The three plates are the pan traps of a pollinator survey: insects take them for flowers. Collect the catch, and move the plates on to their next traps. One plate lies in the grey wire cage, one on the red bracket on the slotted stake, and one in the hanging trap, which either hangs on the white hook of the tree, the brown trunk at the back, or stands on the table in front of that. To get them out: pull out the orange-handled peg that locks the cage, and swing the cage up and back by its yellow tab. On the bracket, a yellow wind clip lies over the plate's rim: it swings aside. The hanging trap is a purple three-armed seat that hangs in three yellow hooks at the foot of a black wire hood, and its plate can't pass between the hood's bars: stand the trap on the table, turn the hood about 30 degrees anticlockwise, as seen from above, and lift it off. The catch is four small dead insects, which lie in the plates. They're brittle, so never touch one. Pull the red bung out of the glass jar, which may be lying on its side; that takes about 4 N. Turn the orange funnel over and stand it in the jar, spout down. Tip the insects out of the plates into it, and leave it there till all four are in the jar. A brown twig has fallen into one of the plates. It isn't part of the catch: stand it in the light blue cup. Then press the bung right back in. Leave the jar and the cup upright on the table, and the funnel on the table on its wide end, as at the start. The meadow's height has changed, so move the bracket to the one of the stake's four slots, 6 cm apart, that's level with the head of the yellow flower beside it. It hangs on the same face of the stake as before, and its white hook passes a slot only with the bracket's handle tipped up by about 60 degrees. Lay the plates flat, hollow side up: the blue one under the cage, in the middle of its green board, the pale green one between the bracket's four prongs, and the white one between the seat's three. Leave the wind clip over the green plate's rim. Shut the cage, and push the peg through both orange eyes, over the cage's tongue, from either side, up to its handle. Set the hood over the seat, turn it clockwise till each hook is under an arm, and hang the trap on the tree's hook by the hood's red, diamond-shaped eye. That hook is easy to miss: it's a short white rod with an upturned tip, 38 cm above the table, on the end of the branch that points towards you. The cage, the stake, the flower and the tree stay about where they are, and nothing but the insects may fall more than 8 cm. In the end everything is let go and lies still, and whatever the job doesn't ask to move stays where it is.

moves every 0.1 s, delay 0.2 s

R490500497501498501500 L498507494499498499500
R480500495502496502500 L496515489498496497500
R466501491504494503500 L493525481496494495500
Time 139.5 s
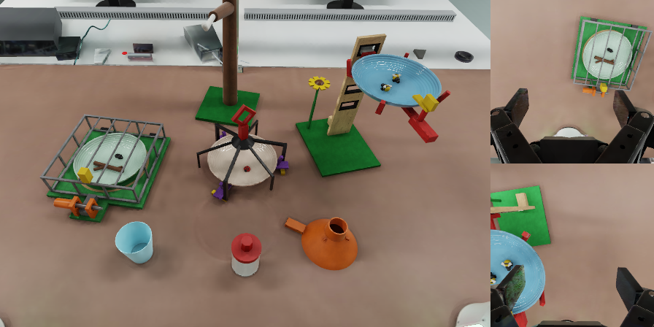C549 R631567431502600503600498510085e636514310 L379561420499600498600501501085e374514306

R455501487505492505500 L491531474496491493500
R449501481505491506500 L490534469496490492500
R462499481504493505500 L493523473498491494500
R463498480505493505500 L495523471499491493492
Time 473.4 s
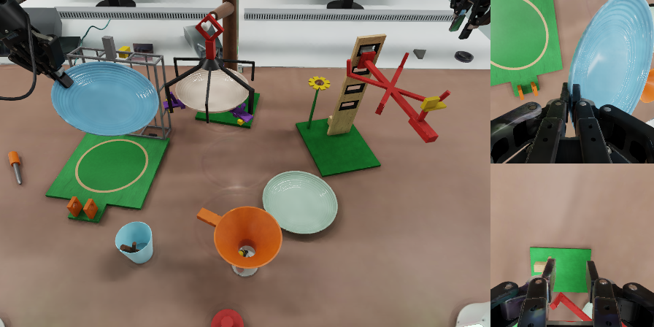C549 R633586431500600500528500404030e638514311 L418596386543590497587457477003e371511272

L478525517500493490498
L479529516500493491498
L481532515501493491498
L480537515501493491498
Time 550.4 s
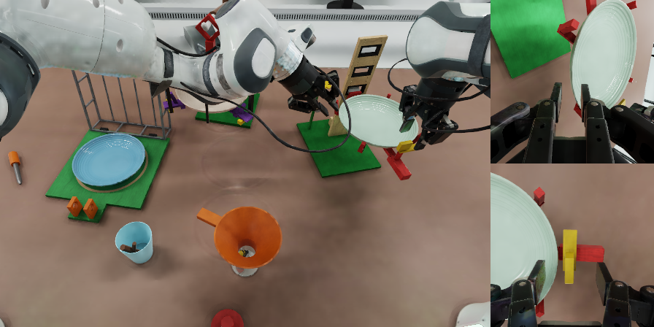C549 R602622377504600501528500404050e602525260 L563623403570571507572430499020e426551330

R495516502499501504500
R495515502499501504500
R495512502499501504500
R495509503500501503500
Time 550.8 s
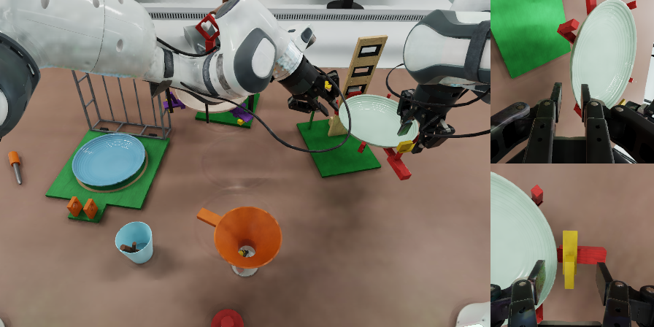C549 R602625377503600501528500404050e602524261 L563623403570572507572430499020e426551330

R496507503500502503500
R496507503500502503500
R496506503500502503500
R496506503500502503500
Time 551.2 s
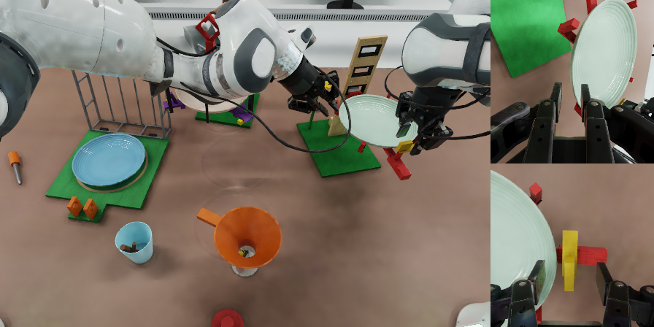C549 R601626377503600500528499404050e602524262 L563623403569572506572430499020e426551330

R496506503500502503500
R496506503500502503500
R496506503500502503500
R498506502
R499504502
R500502501
hold
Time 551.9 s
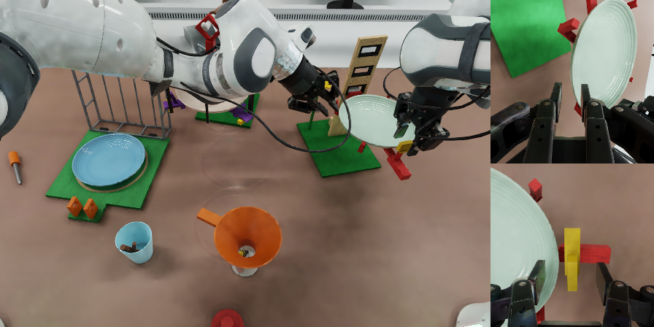C549 R600627377501600500526500403050e601524262 L563623403569572506572430499020e426551330

hold
R499500500500498501460
R499500500500498501460
R499500500500498501460
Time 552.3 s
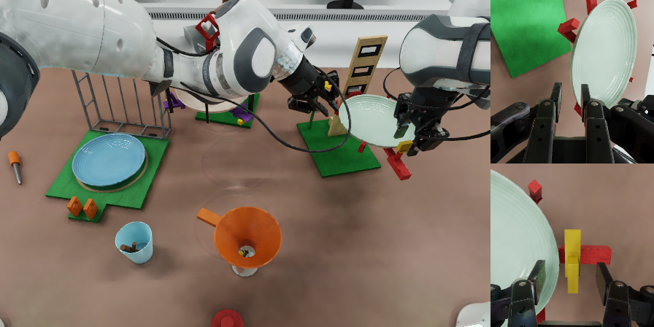C549 R601627377501600500526500403050e601524263 L563623403569572506572430499020e426551330

R499500500500498501466
R499500500500498501481
R499500501500499501489
R499500501500499501490
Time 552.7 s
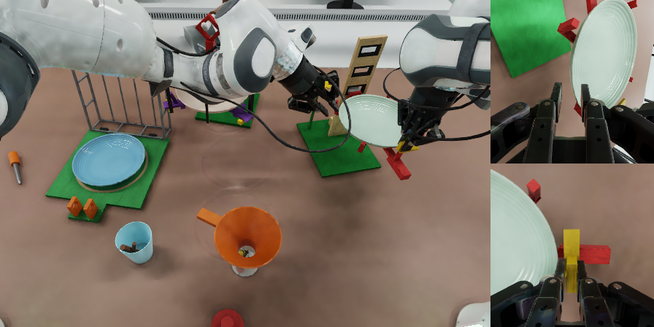C549 R600627377501600500526500403011e601524263 L563623403569572506572430499020e426551330

R499500501500499501490
hold
hold
hold
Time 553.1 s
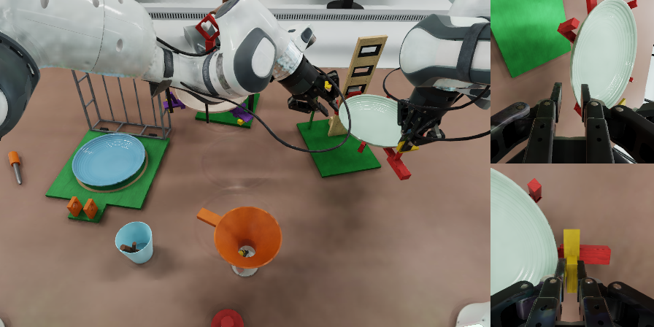C549 R600627377501600500527500404010e601524263 L563623403569572506572430499020e426551330

hold
R499500501500497501490
R499500501500494501490
R499500501500486501490
R499500501500480501490
R499500501500470501490
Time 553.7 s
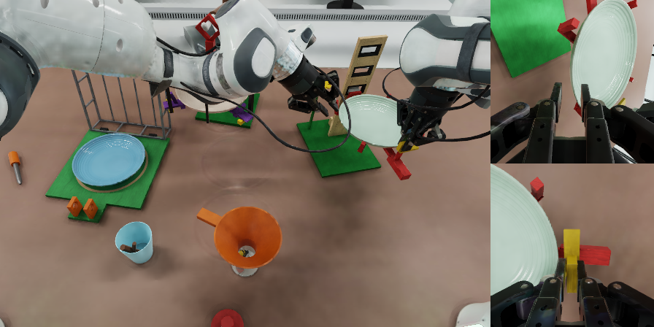C549 R600627377501600500531500405010e601524263 L563623403569572506572430499020e426551330

R498500500500463501490
R498500500500453500490
R499500500500446499490
R499500500500442498490
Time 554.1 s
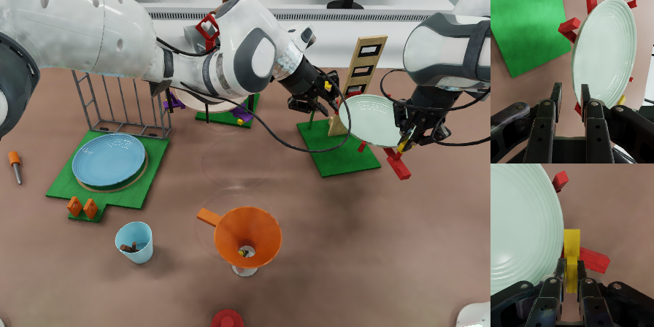C549 R601627377499600500559501419010e604523263 L563623403569572506572430499020e426551330

R499501500500440498490
R499501500500444498490
R500501500500448498490
R500501500500457498490
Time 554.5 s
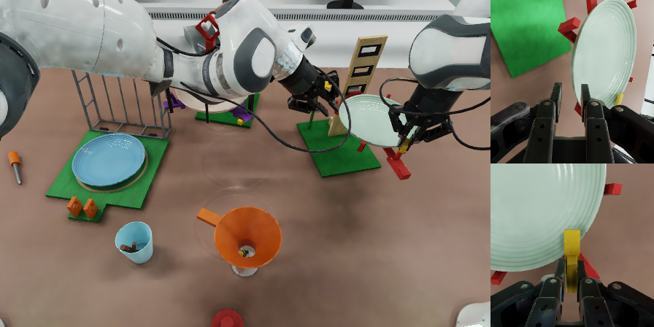C549 R600627377498600500594502466010e610520264 L563623403569572506572430499020e426551330

R500501500500464497490
R500501500500473497490
R500501500500480497490e516494506
R501501500500487497490
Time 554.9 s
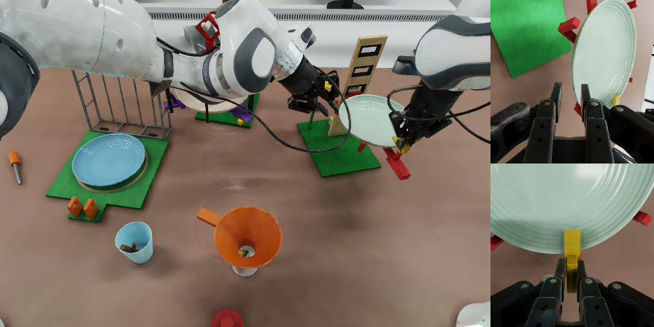C549 R600627377498600500600502509010e616517266 L563623403569572506572430499020e426551330

R501501500500492497490
R501501500500496497490
R501501500500497497490
R501501500500497497490
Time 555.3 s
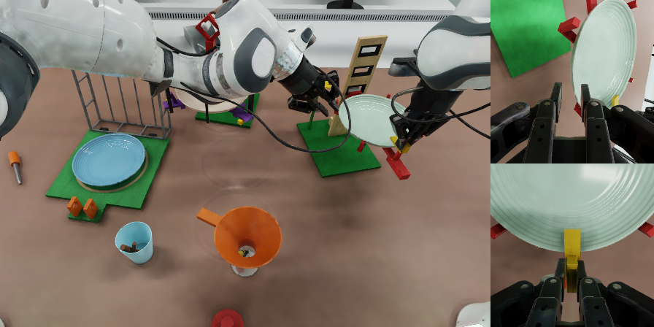C549 R600627377498600500598503520010e618516267 L563623403569572506572430499020e426551330

R501501500500498497520
R501501500500498497520
R501501500500498497520
R501501500500498497511
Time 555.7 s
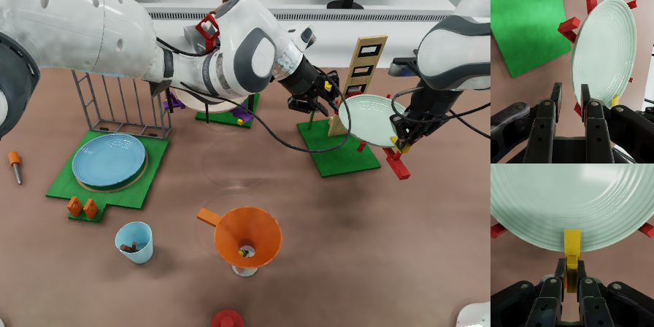C549 R600627377497600500598503521015e618516267 L563623403569572506572430499020e426551330

R502500499500498497500
R503499498500498496500
R503498498500498496500
R503498498500498496500
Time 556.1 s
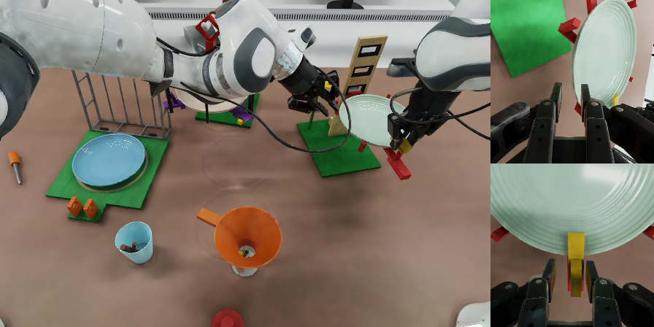C549 R599628378497600500598503521030e618516268 L563623403569572506572430499020e426551330

R504498498500498496500
R504498498500498496500
R504498498500498496500
R504498498500498496500
R504498498500498496500
R503498498
R502498499
R501499499
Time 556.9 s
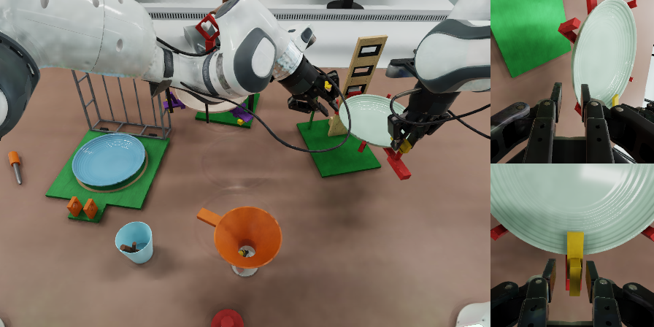C549 R600628378499600500597501524030e619516268 L563623403569572506572430499020e426551330

hold
hold
hold
R500494499 L493501496498498502500
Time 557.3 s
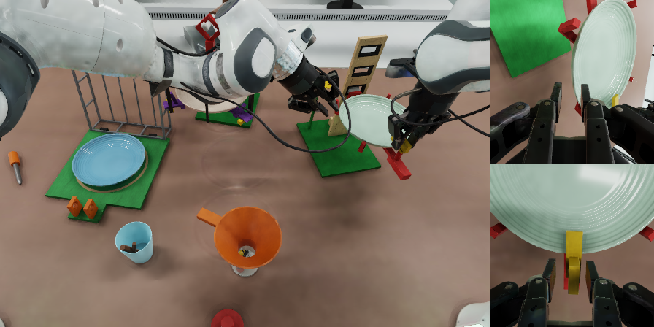C549 R600627378500600501597500525030e619516267 L563623403570572506572430499020e426551330

R500489499 L486502492496496504500
R500480499 L473504484493492508505
R499471499 L460505478490489512505
R499470499 L458505477491489513505
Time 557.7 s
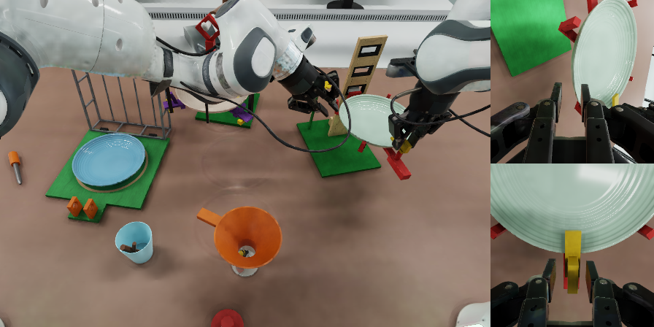C549 R600627378500600500597500524030e619516267 L562623402569572506572431500020e426550329

R500471498 L452504474491488514500
R501475497 L449505473491487515500
R502479496 L450507475492487515500
R502484495 L448507475492487516507
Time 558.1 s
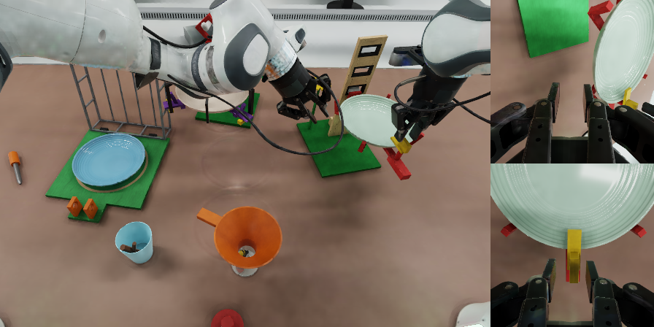C549 R600621379499600499597501523030e620516266 L554624396562579503578438514025e423543325

R501488495 L446508474492486516507
R501491495 L450507477493487515507
R501492496 L448507476493487515500
R501492496 L447507475492486516500
